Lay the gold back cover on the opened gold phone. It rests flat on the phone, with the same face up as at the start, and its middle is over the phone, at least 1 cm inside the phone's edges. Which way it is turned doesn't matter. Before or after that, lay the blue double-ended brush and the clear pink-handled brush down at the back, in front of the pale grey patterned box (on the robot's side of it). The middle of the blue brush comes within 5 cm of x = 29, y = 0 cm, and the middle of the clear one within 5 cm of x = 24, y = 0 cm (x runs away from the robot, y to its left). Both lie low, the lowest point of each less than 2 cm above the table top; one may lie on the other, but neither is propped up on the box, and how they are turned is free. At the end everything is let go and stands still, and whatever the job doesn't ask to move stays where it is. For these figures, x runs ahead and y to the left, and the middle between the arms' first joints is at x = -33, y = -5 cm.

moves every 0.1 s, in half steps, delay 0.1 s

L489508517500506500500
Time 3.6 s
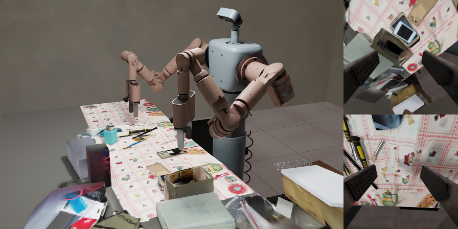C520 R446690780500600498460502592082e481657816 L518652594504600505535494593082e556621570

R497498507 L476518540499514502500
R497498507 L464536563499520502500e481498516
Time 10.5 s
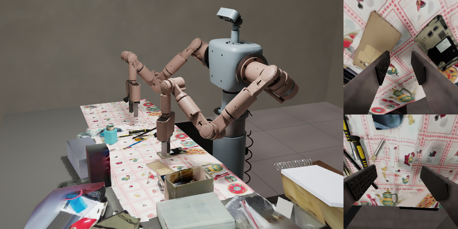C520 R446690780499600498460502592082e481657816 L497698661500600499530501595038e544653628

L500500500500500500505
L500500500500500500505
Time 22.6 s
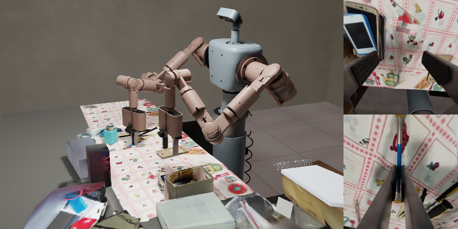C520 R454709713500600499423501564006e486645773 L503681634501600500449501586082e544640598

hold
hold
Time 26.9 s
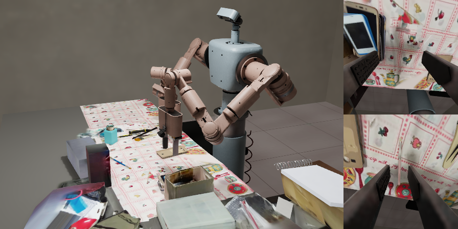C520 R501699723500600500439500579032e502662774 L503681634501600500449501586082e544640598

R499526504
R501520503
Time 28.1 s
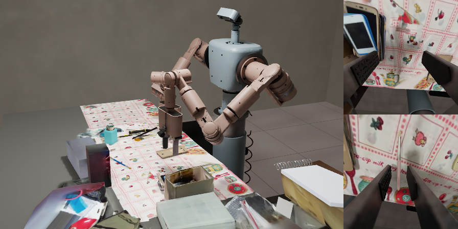C520 R501705722500600499439501579026e500663778 L503681634501600500449501586082e544640598

R502518501e486496516
R501516503e481494516
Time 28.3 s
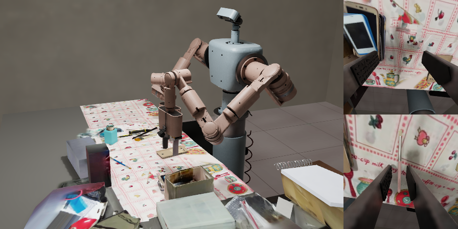C520 R501707722501600499439501579026e499663780 L503681634501600500449501586082e544640598

R497514501
R497510501
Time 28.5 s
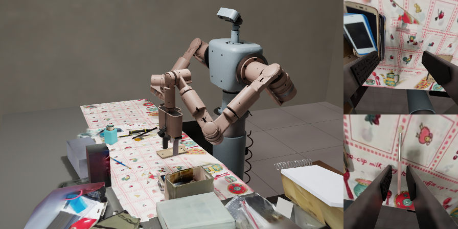C520 R501708722500600499439501579025e498663781 L503681634501600500449501586082e544640598

R499508502
R500504500500500500475
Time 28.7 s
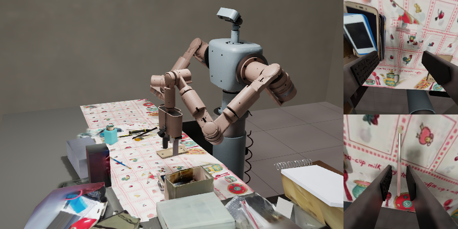C520 R501709722500600499439501579016e498663781 L503681634501600500449501586082e544640598

R502502501500500500475e492496504
R500500500500500500496
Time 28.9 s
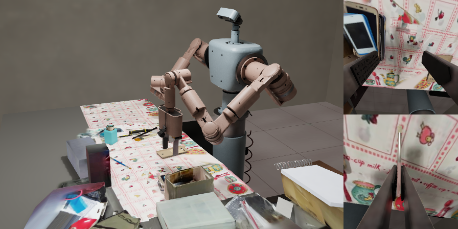C520 R501709722500600499439501579006e498663781 L503681634501600500449501586082e544640598

R498500499500500500496
R500500500500500500496
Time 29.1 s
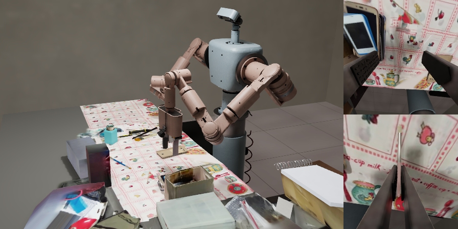C520 R501709722500600499439501579006e498663781 L503681634501600500449501586082e544640598

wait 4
R497478497
R495456492
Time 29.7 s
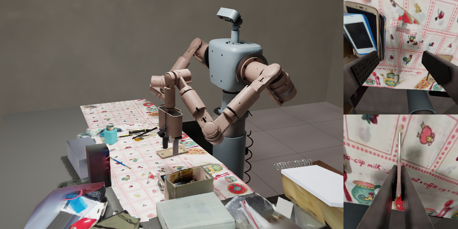C520 R501708723500600500439500579006e497662781 L503681634501600500449501586082e544640598

R473444464496518499496
R457438437491534495496
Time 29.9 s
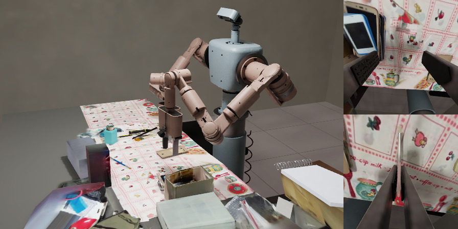C520 R498702720501600499444501583006e496658777 L503681634501600500449501586082e544640598

R443452419488546493496e482454457
R434470407485556494496e487458461
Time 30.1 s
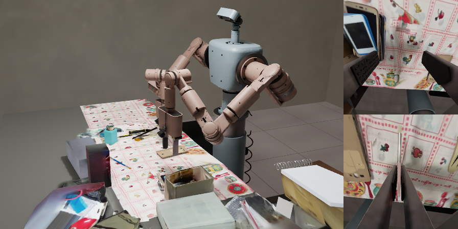C520 R493697711503600494459506591006e494654773 L503681634501600500449501586082e544640598

R429484405482562496496
R429492405482566497496
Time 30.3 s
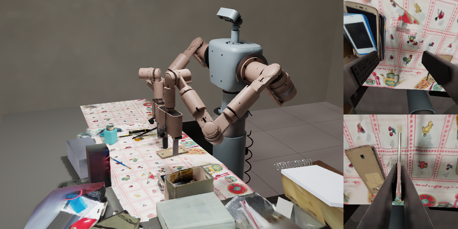C520 R485695701502599487482513598006e494651769 L503681634501600500449501586082e544640598

R430500408481568499496
R428504407480568501496
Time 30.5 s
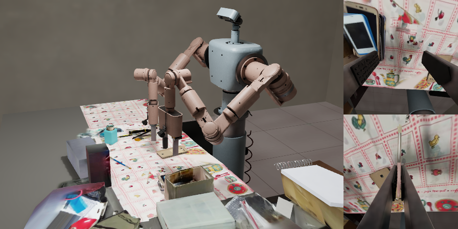C520 R477695691498598480509520598006e496649765 L503681634501600500449501586082e544640598

R427512409482566504496
R429518410483562506496e514472463
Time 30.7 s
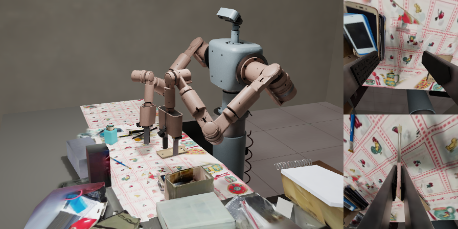C520 R466697679489596474539528587006e499647760 L503681634501600500449501586082e544640598

R438524419486554508496e509468465
R442526432490548509496
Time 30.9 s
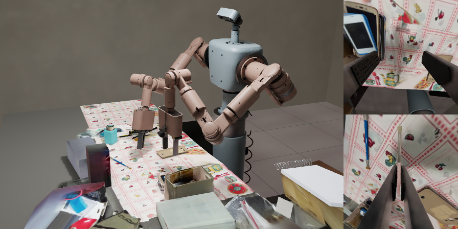C520 R461699673483595473552532579006e500644756 L503681634501600500449501586082e544640598

R459530449493534508496
R473530462494520504496
